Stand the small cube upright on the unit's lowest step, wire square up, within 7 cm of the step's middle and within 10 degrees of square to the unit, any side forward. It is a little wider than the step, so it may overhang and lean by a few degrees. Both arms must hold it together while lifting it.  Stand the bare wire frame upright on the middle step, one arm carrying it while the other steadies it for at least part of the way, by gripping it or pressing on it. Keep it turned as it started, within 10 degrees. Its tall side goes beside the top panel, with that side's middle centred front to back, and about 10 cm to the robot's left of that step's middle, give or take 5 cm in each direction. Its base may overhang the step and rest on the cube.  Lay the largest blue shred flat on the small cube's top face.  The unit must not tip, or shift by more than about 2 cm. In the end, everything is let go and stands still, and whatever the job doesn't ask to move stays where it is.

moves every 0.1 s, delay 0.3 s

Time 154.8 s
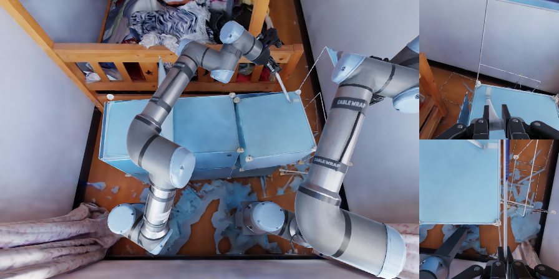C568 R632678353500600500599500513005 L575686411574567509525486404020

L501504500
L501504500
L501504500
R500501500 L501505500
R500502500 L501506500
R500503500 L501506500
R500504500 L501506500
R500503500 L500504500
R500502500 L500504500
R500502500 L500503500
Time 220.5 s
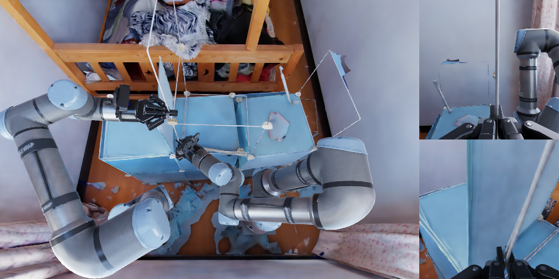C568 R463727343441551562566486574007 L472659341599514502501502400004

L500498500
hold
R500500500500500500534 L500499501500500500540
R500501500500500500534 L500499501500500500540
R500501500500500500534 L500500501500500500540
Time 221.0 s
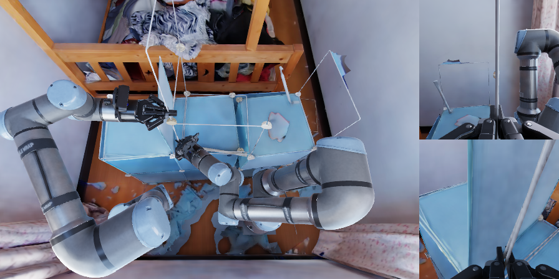C568 R463727343441551562566486574007 L471659341599513502502502400004

R500501500500500500534 L500500501500500500540
R500502500500500499525 L500500501500500500540
R500503500500500499511 L500500501500500500528
R500503500 L500500501500500500514
R500503500 L500500501500500500508
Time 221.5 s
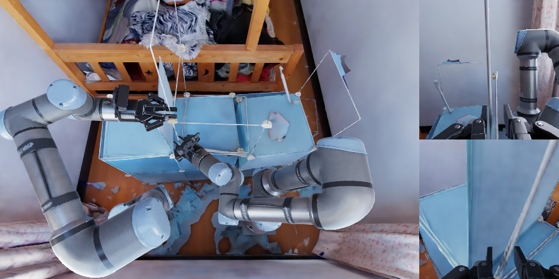C568 R463726343440551562566487574030 L471659341599514502502502400024

R500502500 L500500500500500500505
hold
hold
hold
hold
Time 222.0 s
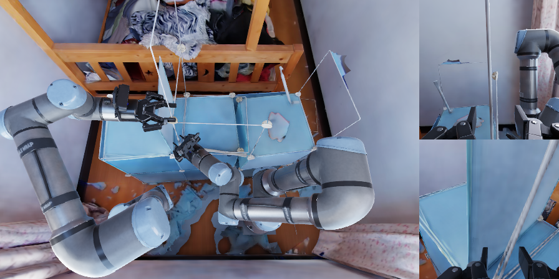C568 R463727343440551562566487574041 L472659341599514502501502400053

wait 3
R503497496 L494498500
R506493493 L488496500
R515483484 L472491500
R523475476 L457486500
R527471472 L449483500
R529469470 L446482499
R524475475 L454485499
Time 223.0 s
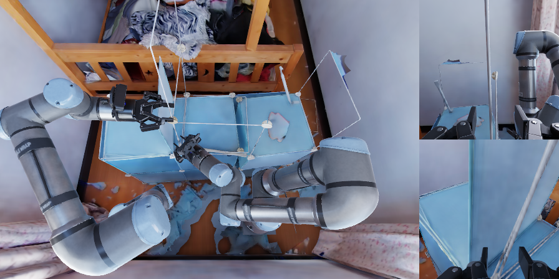C568 R464725342441551562566486574041 L469658341599514502501502400053

R520480480 L463488499
R513487487 L476492500
R508492492 L485495500
R504496496 L492497501
R502497498 L496498501
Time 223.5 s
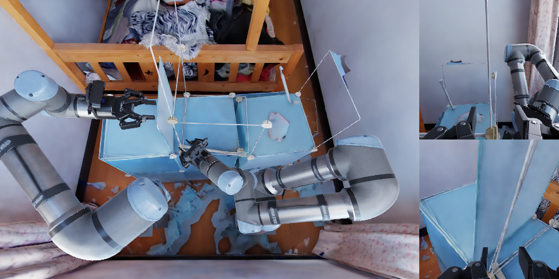C568 R472717334441551562566486574041 L455653340599514502501502400053

R501498499 L498499501
hold
hold
hold
hold
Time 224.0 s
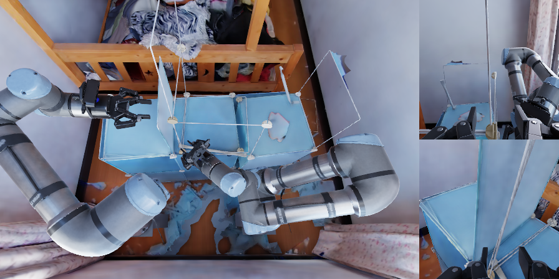C568 R473716332441551562566486574041 L452652340599514502501502400053

hold
hold
hold
hold
hold
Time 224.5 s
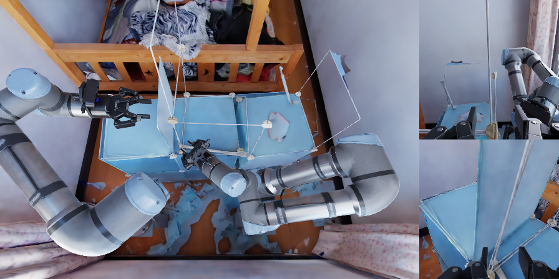C568 R473716332441551562566486574041 L452652341599514502501502400053

hold
hold
hold
hold
hold
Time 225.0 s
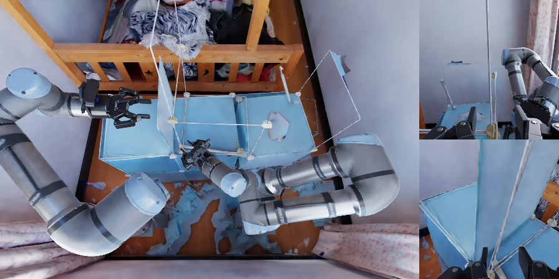C568 R473715332441551562566486574041 L452652341599514502501502400053

done
